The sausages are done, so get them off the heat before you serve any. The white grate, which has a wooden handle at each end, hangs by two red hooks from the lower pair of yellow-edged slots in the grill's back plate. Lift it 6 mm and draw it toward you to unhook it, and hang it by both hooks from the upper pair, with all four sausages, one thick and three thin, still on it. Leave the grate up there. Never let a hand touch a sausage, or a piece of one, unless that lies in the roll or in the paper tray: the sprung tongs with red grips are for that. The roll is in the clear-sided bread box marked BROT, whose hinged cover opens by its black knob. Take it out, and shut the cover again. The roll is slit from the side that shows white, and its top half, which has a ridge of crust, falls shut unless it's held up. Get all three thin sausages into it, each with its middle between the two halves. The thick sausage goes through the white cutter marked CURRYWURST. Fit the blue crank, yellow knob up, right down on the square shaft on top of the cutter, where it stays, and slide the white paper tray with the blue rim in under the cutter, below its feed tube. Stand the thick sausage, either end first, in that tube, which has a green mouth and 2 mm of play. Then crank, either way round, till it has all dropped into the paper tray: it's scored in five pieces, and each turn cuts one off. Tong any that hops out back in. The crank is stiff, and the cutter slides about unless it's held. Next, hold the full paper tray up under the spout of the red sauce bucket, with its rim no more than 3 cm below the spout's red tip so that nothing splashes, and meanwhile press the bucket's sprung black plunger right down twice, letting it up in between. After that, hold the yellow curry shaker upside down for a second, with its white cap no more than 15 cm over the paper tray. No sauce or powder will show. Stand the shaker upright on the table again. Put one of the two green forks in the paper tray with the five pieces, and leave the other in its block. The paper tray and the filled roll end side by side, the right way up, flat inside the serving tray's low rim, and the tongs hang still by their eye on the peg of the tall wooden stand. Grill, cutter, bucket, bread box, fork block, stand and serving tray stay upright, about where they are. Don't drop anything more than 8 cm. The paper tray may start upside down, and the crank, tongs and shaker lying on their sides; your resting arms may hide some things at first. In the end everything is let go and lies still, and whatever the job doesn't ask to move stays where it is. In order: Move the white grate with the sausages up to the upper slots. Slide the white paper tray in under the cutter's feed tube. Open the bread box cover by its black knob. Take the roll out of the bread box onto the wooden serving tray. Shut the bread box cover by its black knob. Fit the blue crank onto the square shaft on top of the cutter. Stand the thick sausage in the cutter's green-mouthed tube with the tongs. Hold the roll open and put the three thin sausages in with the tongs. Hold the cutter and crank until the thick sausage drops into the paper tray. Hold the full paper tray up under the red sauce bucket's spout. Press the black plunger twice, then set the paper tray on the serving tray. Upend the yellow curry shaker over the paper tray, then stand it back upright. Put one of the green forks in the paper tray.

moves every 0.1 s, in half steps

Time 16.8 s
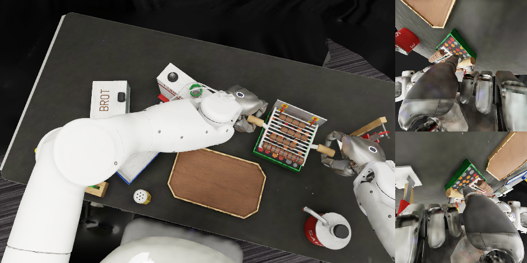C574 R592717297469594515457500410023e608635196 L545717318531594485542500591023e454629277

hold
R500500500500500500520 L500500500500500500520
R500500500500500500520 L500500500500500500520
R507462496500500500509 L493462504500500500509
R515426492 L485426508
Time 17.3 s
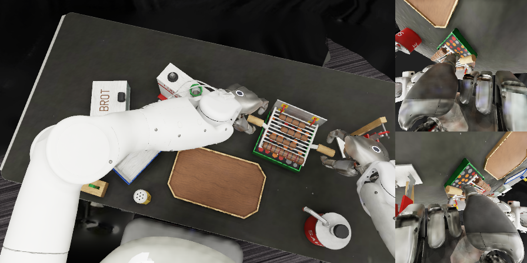C574 R593712296468594514458500409041e609634194 L544712319531594485543500590041e453627278

R512452497 L492450510
R504490499 L499490502
hold
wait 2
L492500500500500502500e494498501
L467504502503500503500e474496502
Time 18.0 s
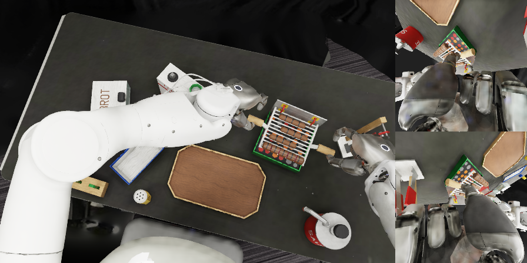C574 R594708296469594515457500410041e610632192 L541708319530594486543500590041e448623278

L438506507503498505500e448494504
L413504506504498509500e427494503
L396500502506500509500e407492498
L387492498510498508500e393492491
L383484491512498507500e386492478
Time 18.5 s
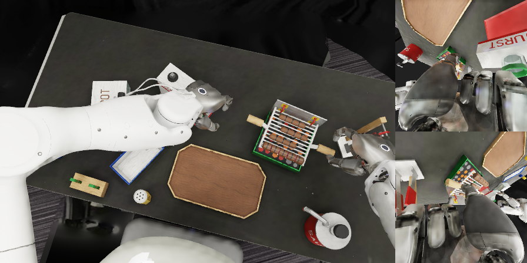C574 R594708296469594515457500410041e610632192 L515708318523597492542497591041e426621276

L386476486514498505500e383492468
L395468482517498502500e387494457
L408460477518498500500e393494448
L420454476518496498500e404496443
L433454479518496498500e419496443
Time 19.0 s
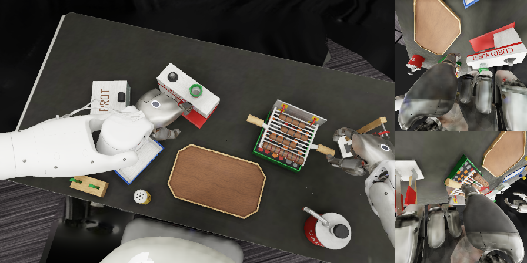C574 R594708296469594515457500410041e610632192 L492699312522597507541485590041e399620266

L448458480518498498500e436498447
L465466484514498499500e455500459
L480480493508498498500e475500475
L491494498e491500490
hold
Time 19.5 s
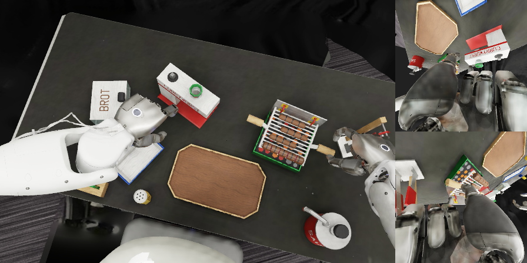C574 R594708296469594515457500410041e610632192 L484692309523596517540475588041e389619257

hold
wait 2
L496506499e500502498
L481524498503500503500e492510494
L464546494506500507500e487518487
L445564486508500506500e480524478
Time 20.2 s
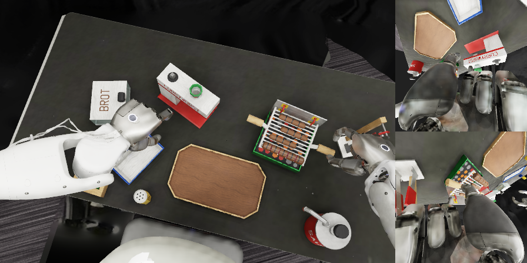C574 R594708296469594515457500410041e610632192 L478699308520596520541473587041e387622254

L432576475508502508500e475526471
L423584463509504512500e473524465
L418584450510506514500e472520461
L417580438507508513500e472514459
L424570430505510513500e476506460
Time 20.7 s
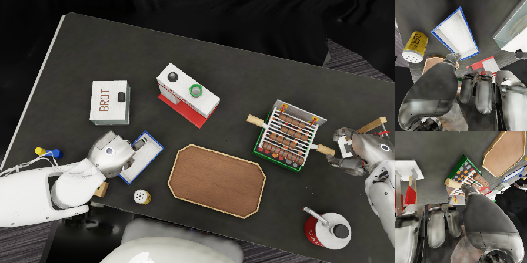C574 R594708296469594515457500410041e610632192 L458721295511595528550470581041e380627245

L431558428505512511500e479502464
L443544433502512510500e482498469
L456532447500510508500e489496478
L474518469501506504500e493496487
L489508490e497500497
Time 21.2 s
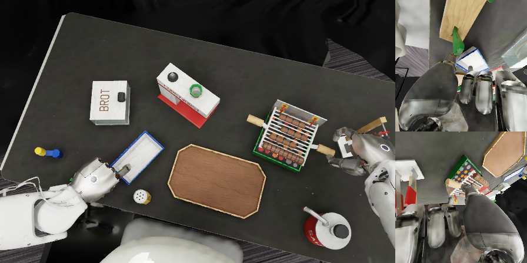C574 R594708296469594515457500410041e610632192 L447730281508595529559472576041e376627239

hold
hold
hold
hold
L506510499500500500487
L511520495500500500487
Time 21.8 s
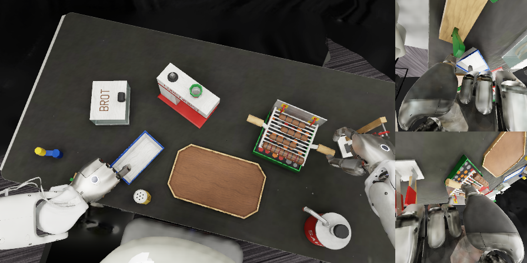C574 R594708296469594515457500410041e610632192 L447731281507595529559472576034e377628240

L509518496
L504520501
L503524505
L505526505
L502516501
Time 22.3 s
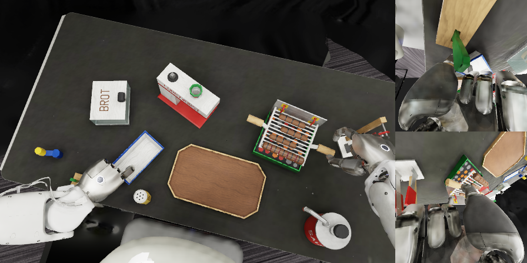C574 R594708296469594515457500410041e610632192 L448737282507595529559472576031e379632244

L502504500498500500471
L500500500500500500471
hold
hold
hold
hold
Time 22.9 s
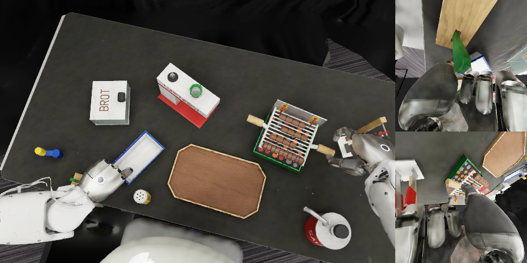C574 R594708296469594515457500410041e610632192 L448737282507595529559472576000e379632244

L500472500
L500442500
L512442514500494500500
L526452523500488500500
L518474514500494500500
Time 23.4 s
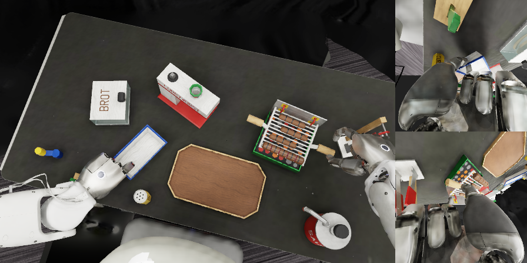C574 R594708296469594515457500410041e610632192 L452725284506595529556472578000e377628240

L503494503
hold
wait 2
L506502507e503504505
L519508520503502503500e510518518
L539516534503504503500e522536530
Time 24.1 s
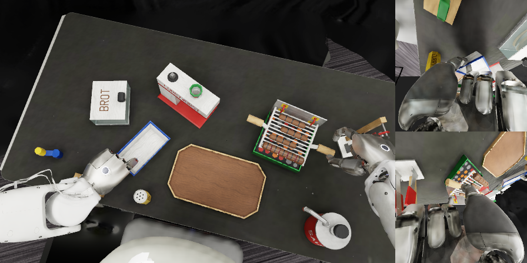C574 R594708296469594515457500410041e610632192 L454726287505595530557472578000e378629242

L557522542502502501500e529552536
L568524543500498502500e535564533
L571522540498494499500e537570524
L565520530497492497500e534566514
L550516521497492497500e527554508
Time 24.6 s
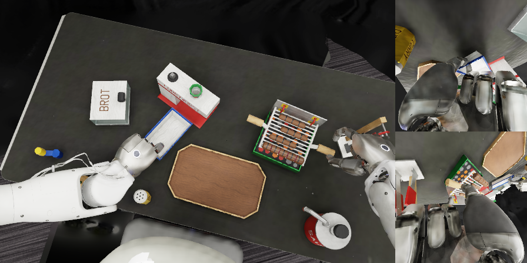C574 R594708296469594515457500410041e610632192 L471731298504595531554472579000e387645249

L529510511497494497500e517534502
L511506502e506512501
hold
hold
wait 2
L512498505501500494500
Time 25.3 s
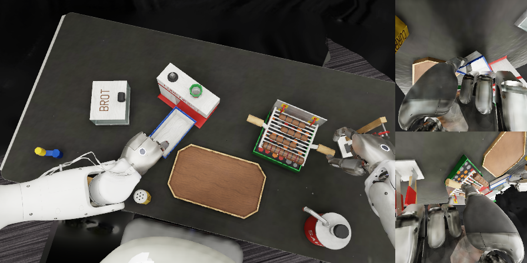C574 R594708296469594515457500410041e610632192 L475732300505595530551472581000e389650250

L521498511504502489500
L526498512505502488500
L516500506504500493500
L513500511
L515502519
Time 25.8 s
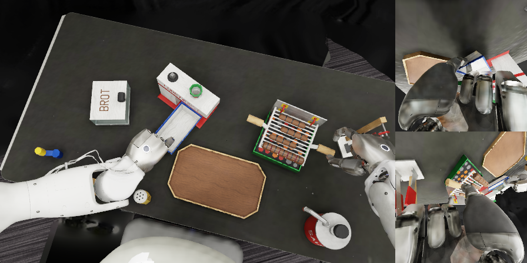C574 R594708296469594515457500410041e610632192 L479732303512594533550466580000e391652251

L517502521
L517502521e512520499
L517500521e512520499
L517504519
L519502520
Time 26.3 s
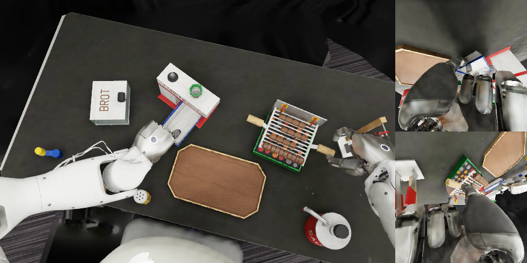C574 R594708296469594515457500410041e610632192 L483733309512594533550466580000e395656252

L516500515
L514502517
L515504521
L517502521
L517502521
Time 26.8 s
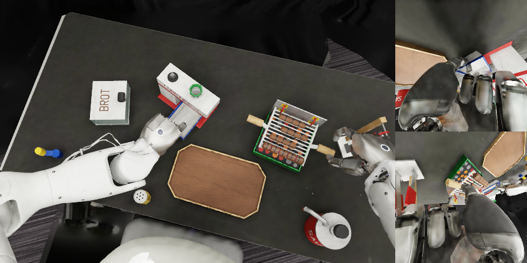C574 R594708296469594515457500410041e610632192 L488734314512594533550466580000e399658254

L519504520
L519504520
L517502519
L514506515
L511510512
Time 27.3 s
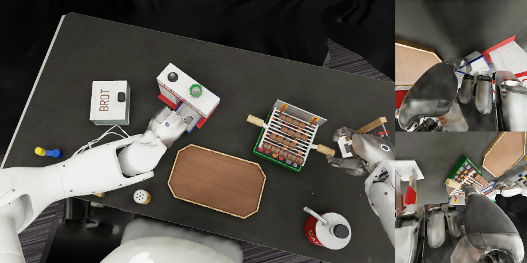C574 R594708296469594515457500410041e610632192 L492735319511594533550466580000e404661257

L508506506500500500526
L502502501500502500526
L500500500500502500515
hold
hold
